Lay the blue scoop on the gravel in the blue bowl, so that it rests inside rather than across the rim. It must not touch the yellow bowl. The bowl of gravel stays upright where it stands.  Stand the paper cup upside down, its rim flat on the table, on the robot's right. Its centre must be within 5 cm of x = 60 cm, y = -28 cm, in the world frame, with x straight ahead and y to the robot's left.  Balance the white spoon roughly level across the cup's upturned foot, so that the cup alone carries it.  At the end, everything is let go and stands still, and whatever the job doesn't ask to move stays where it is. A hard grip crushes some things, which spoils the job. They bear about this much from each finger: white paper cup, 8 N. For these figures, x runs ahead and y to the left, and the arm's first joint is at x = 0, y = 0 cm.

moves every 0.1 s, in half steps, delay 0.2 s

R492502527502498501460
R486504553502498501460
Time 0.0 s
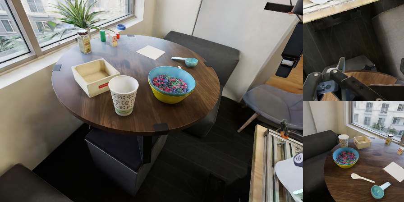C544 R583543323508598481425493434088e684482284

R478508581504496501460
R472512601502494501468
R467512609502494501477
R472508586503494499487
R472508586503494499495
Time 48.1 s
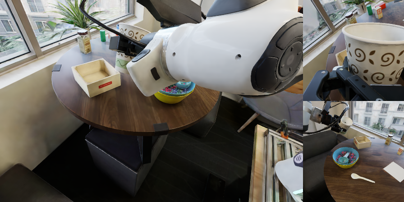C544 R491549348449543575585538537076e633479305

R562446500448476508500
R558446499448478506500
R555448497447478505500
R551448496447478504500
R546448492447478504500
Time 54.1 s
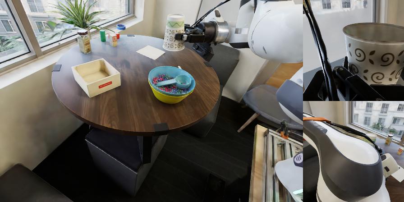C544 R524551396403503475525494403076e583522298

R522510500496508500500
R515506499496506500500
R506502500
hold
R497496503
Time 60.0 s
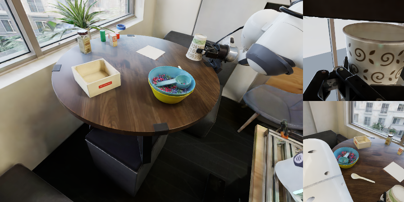C544 R565579439401489495505499400076e595528348

R510532495
R511532493
R511532493
R511528493
R507522494
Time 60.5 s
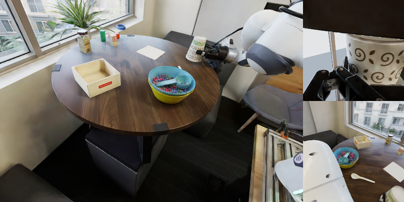C544 R565581439401490495505499400076e596529349

R504512495
hold
hold
hold
hold
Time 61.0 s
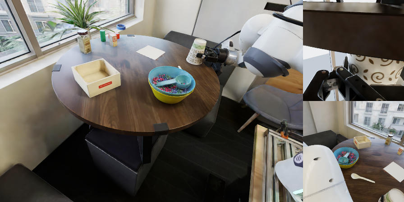C544 R566585438401491494506500400076e596531350

R500498500500500500513
R500498500500500500513
R500498500500500500510
hold
hold
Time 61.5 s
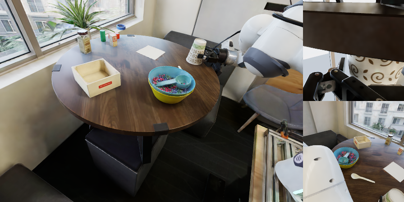C544 R566585438401491493507500400088e596531350

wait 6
R508500501
R516500502
R543506499
R567512498
R572520491496514494500
R566526484494526487500
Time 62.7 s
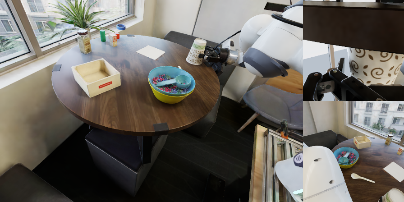C544 R569584438401491493507500400088e596531350

R545524472490538481500
R522522465490546477500
R506514462487552478500
R500502460484556481500
R504494456480560484500
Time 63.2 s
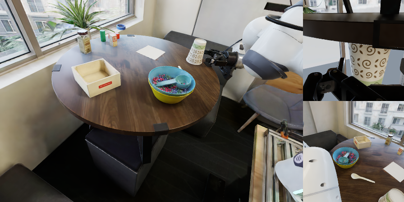C544 R579589437400501508492498400088e593530345

R511492455478560485500
R514492452475560488500
R517494449473560487500e536388321
R518496447470558489500e552396323
R519498443468556488500
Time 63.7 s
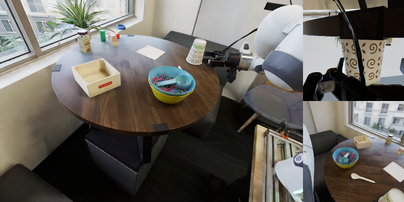C544 R577588433409517538461495408088e587518317

R521498439464552486500
R523502438463548486500
R523502438458544482500e568464367
R526504437455538477500e568468389
R527500440452532473500
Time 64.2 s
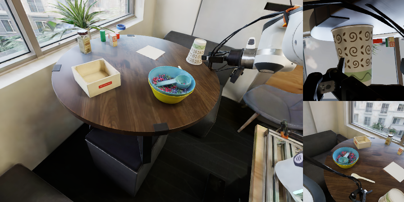C544 R576583426427533560434488426088e594509285

R526494443451528471500
R521490450450522468500
R516488453451518466500
R510488457451512466500
R507488458452510469500
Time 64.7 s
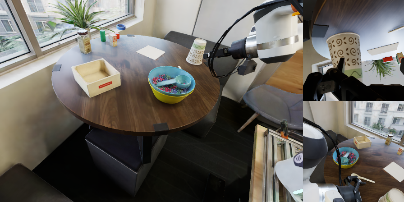C544 R576579415444561556421482441088e604505268

R500490461452506469500
R492492460450504468500
R482494463451506466500
R473494469451508466500
R460498476453514465500
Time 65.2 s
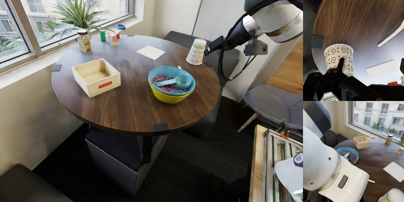C544 R574573406462585538416485448088e608503265

R450502481455520466500e456500571
R433516490459530467500e446508580
R427524496465534469500
R448524502474530477500
R457526505479528481500
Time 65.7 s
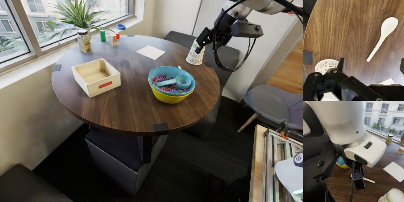C544 R563572400483597517409491460088e603504272

R467526507482528485500
R472528506484526485500
R476526506486524486500
R483522506488518487500
R490520505489516489500
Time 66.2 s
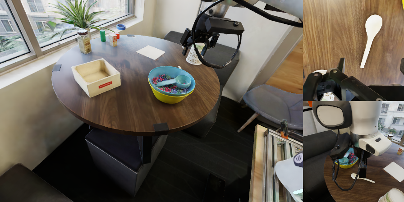C544 R553576400493599508403495475088e596507281

R496520505491514490500
R498520506492514493500
R500522504492514493500
R500522504492514493500
R500520504492512493500
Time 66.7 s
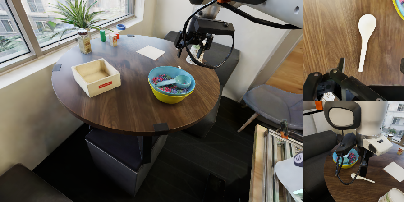C544 R549579400496600504401497483088e593509285

R500516504494510493500
R503510503494508493500
R506508502496506494500
R506506502496504494500
R507506503497504497500
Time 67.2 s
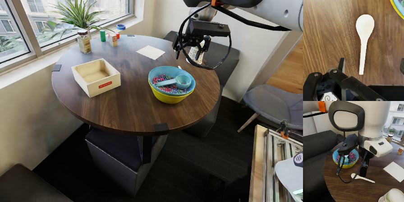C544 R548581401498600501401498488088e592510287

R507506503497504497500
R507504503
R506502500
hold
hold
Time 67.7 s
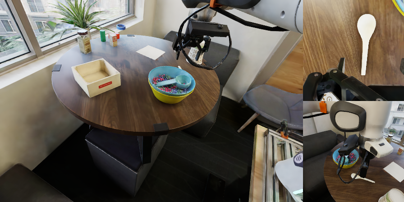C544 R549582401500600501401500490088e591510288

R497498497
R497498497
R497498497
R499498497
hold
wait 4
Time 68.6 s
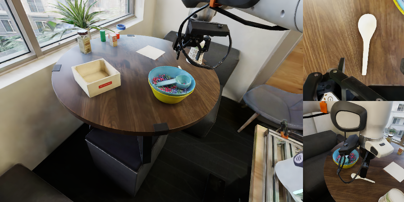C544 R549582401500600500401500490088e592510289

hold
hold
hold
hold
R502518501501500498460
R502532501501500498460
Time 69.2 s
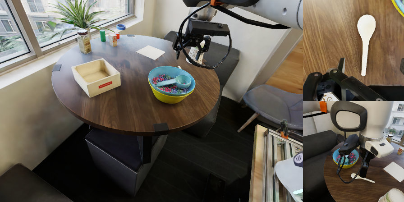C544 R549582401500600500401500490088e592509289

R503552503501502498460
R505560508503502499460
R508560514504502501469
R505546515506502502478
R503540516505502504487
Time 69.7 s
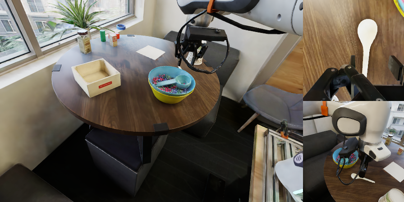C544 R549588399502600498401501489053e591510289

R502534518507502505500
R502534518507502503500
R502532518507502503500
R504532519507500503500
R503526520507500503500
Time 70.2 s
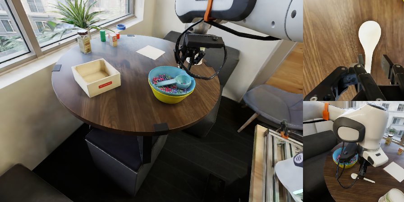C544 R549593399501600497400501490035e591511289

R505526521508500501500e478536491
R505528521508500501500e477538493
R507526522508500501500
R507522522508500501500
R508518524508498501500
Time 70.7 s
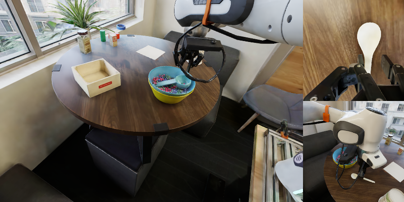C544 R549596398500600497400500491035e590511289

R506514524508498501500
R506512524508498501500
R506512524508498501500
R507512520506498500500
R508508514
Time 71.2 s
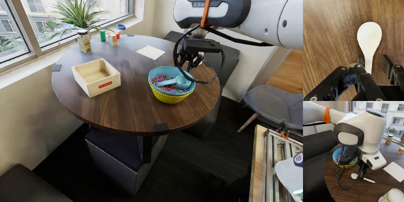C544 R549597399500600497400500491035e589513289

R505502508
R501498503
R500494500
R499494497
R498494495
